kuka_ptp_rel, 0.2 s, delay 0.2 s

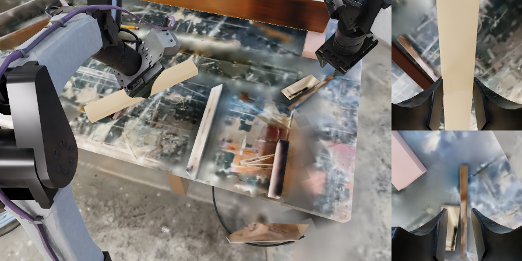R joints 19 147 140 -66 25 64, 531 -177 59, 37 -32 -87, -74 -67 -8, 33. L joints 3 117 93 -50 23 59, 441 292 77, 28 -38 -88, -86 -51 -5, 39. Camera 45 115 624, 46 7 -89, 6 -100 -4

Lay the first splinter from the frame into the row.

R: PTP_REL {A1 0.11, A2 -0.28, A3 -0.56, A4 0.55, A5 0.24, A6 0.06}
R: GRIP(33.0)
L: PTP_REL {A1 -6.00, A2 -2.80, A3 -4.90, A4 4.86, A5 -8.35, A6 -17.62}
L: GRIP(0.0)
